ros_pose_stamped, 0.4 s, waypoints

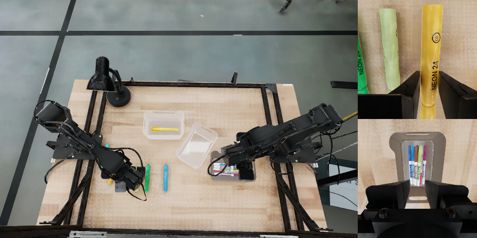R -92 -217 167, 0 0 -100, -100 4 0, 24. L -134 252 40, 1 0 -100, -1 100 0, 16. Camera -321 27 1023, 43 0 -90, 2 -100 1
right_pose: {position: {x: -0.0921, y: -0.2172, z: 0.1674}, orientation: {x: -0.694, y: 0.720, z: 0.001, w: 0.001}}
right_gripper: {position: 0.0240}
left_pose: {position: {x: -0.1343, y: 0.2522, z: 0.0401}, orientation: {x: -0.005, y: 1.000, z: 0.001, w: 0.004}}
left_gripper: {position: 0.0158}

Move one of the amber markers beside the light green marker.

right_pose: {position: {x: -0.0920, y: -0.2172, z: 0.1675}, orientation: {x: -0.694, y: 0.720, z: 0.001, w: 0.001}}
right_gripper: {position: 0.0242}
left_pose: {position: {x: -0.1346, y: 0.2521, z: 0.0154}, orientation: {x: -0.002, y: 1.000, z: 0.002, w: 0.004}}
left_gripper: {position: 0.0294}
